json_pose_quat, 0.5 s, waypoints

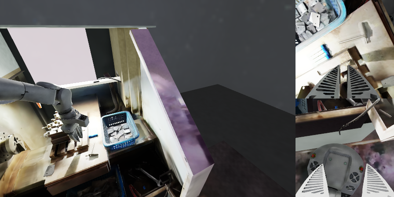R 200 -62 -207, 20 6 -98, 26 -97 0, 119. L 572 451 66, 13 8 -99, -99 12 -12, 20. Base. Camera 52 26 647, 87 0 -50, -1 -100 -1
{"right": {"position": [0.200, -0.062, -0.207], "rotation": [0.015, -0.986, -0.131, -0.103], "gripper": 0.119}, "left": {"position": [0.572, 0.451, 0.066], "rotation": [0.078, -0.665, 0.743, -0.012], "gripper": 0.020}, "base": [0.000, 0.000, 0.000]}

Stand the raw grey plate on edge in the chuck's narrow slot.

{"right": {"position": [0.200, -0.063, -0.207]}, "left": {"position": [0.553, 0.447, 0.063], "rotation": [0.043, -0.848, 0.527, -0.025], "gripper": 0.021}}
